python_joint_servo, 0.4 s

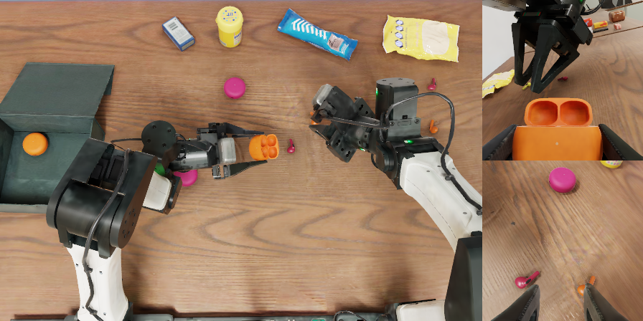R joints 6 91 50 -8 -30 -42, 382 -126 120, 51 55 -66, 81 -57 15, 29. L joints -16 121 39 82 68 15, 325 -8 127, 10 -99 0, -96 -10 -25, 49. Camera 31 31 906, 33 -1 -94, -1 -100 1
right.servo_j([0.101, 1.584, 0.866, -0.135, -0.522, -0.731])
right.gripper.move(0.029)
left.servo_j([-0.284, 2.120, 0.673, 1.438, 1.181, 0.256])
left.gripper.move(0.049)

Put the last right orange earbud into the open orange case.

right.servo_j([0.127, 1.807, 0.751, 0.364, -0.281, -0.213])
right.gripper.move(0.030)
left.gripper.move(0.038)
